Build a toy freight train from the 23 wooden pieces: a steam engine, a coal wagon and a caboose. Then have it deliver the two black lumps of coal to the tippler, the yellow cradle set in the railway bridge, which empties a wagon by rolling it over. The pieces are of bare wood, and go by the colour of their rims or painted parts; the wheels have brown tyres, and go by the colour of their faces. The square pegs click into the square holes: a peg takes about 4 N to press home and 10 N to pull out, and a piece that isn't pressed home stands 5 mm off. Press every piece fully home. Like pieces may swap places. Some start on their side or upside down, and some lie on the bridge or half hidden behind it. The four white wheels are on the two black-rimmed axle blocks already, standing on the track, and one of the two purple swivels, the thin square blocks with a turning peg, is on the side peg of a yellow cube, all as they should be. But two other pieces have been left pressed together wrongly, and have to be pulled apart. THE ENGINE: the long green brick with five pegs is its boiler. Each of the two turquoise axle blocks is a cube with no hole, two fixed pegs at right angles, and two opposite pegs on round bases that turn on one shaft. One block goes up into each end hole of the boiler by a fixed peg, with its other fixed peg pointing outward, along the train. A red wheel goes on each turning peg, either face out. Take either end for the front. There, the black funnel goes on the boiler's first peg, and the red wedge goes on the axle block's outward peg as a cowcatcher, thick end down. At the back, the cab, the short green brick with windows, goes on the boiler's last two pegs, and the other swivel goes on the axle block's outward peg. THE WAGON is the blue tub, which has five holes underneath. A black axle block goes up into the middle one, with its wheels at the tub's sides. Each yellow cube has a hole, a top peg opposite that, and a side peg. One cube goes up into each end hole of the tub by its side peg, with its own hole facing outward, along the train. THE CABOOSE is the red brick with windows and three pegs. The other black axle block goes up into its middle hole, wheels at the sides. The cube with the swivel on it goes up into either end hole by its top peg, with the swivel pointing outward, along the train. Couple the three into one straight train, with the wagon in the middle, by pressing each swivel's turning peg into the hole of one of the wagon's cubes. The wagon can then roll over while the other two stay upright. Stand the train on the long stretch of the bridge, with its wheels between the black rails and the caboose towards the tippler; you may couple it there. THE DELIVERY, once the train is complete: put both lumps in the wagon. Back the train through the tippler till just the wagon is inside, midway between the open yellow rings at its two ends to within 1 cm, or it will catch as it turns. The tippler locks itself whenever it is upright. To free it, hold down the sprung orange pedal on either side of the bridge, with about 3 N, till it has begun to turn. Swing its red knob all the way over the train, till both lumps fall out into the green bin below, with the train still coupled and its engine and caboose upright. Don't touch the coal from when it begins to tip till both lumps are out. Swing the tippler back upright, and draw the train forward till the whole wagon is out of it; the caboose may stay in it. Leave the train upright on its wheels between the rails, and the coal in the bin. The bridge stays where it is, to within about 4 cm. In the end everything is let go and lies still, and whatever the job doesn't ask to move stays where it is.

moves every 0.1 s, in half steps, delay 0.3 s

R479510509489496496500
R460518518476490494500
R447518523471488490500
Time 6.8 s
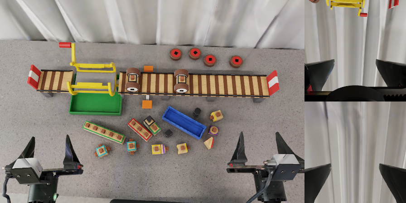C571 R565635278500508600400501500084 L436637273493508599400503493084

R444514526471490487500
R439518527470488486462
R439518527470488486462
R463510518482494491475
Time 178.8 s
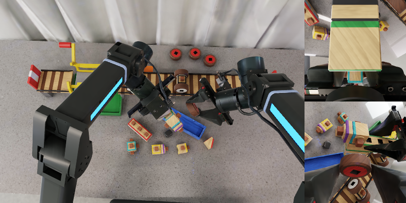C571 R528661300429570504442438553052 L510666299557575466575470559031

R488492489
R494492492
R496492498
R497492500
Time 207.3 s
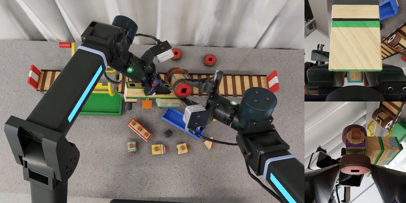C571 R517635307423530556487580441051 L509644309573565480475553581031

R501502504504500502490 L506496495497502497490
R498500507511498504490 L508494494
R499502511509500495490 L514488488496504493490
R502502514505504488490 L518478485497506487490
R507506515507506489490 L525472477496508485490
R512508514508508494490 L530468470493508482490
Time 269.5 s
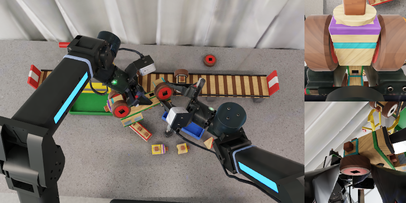C571 R505643309420514558469573439052 L496655304567571480468553579031

R493486495485496520490 L489510509502496506490
R494488492501494507490 L489510509502498506490
R494490492512492495490 L489510509504500507490
R494490492513492494490 L489510509504500507490
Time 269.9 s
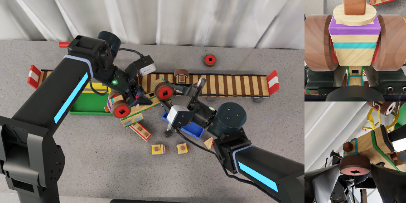C571 R506643309420514558464567435051 L496655304567571479467554578031

R494488492509492498490 L491510510505500506490
R494488492508494501490 L489510509505498506490
R494488492507494502490 L489508509504498507490
R492486494507494502490 L488508507502498506490
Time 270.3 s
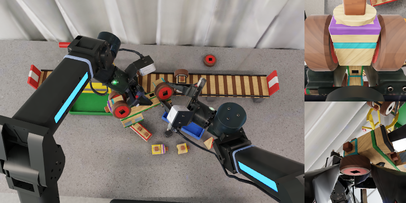C571 R506643309420514558465568436052 L497655304567571479467554578031

R492486494507492502490 L488508507502498506490
R493486495507492502490 L489506506502498506490
R492486494507492502490 L489506506502498506490
R492486494507494502490 L492506506
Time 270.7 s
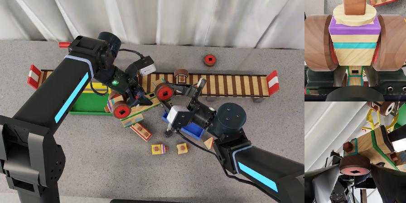C571 R506644309420514559465568436052 L497656304567571479467554578031

R493486495507494502490 L492506506
R493488495506494501490 L492506506
R497494497503496500490 L497502503501500502490
R500500500500500500490 L502500499499500498490
R500500500500500500516
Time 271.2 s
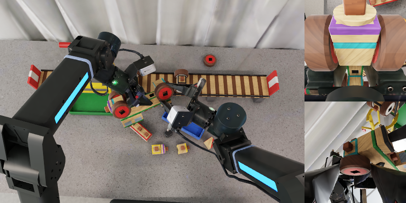C571 R506644309420514558466569436052 L496656304567571479467554578031

R500498500501498502516
R499498498501498502514
R489492493503494503500 L514496491
R486488493503494503500 L523494486498504494490
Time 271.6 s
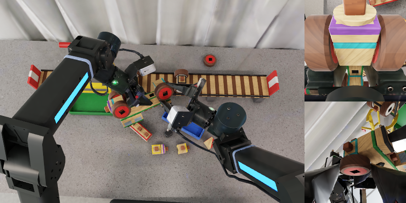C571 R507644309421515559465569436059 L495656305566572480466553578031

R488486495503494503500 L517494489498502494490
R491488495504494502500 L508496494
R493492495 L503496497
R495494497 L502496499
